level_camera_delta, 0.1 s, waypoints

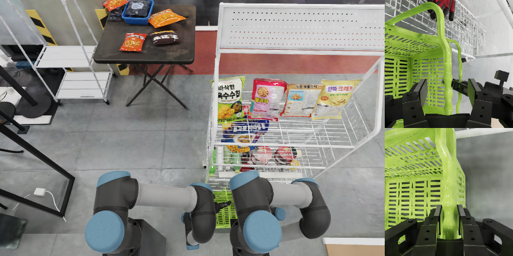R 427 1676 334, -36 88 30, 93 37 2, 18. L 219 1518 331, 73 58 35, 62 -79 2, 49. Camera 1853, -1 85 52, 100 1 0

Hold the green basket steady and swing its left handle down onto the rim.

R500500500499501501483 L506514500500500500501
